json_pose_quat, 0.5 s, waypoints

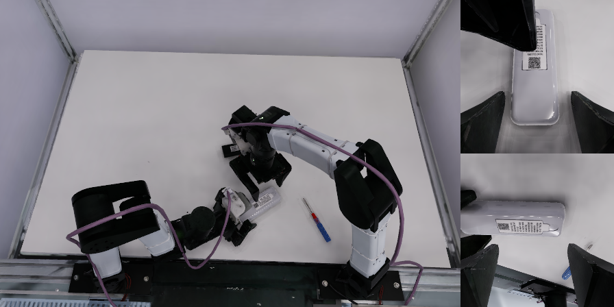R 228 -76 64, -3 3 -100, 58 -81 -4, 75. L 172 -24 18, 54 -78 -31, -82 -57 -1, 71. Camera -163 6 945, 49 1 -87, 2 -100 0
{"right": {"position": [0.228, -0.076, 0.064], "rotation": [0.019, -0.952, -0.306, 0.011], "gripper": 0.075}, "left": {"position": [0.172, -0.024, 0.018], "rotation": [0.270, 0.716, -0.378, 0.521], "gripper": 0.071}}

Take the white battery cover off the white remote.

{"right": {"position": [0.221, -0.070, 0.050], "rotation": [0.021, -0.953, -0.303, 0.010], "gripper": 0.076}, "left": {"position": [0.171, -0.023, 0.017], "rotation": [0.268, 0.718, -0.379, 0.518], "gripper": 0.031}}
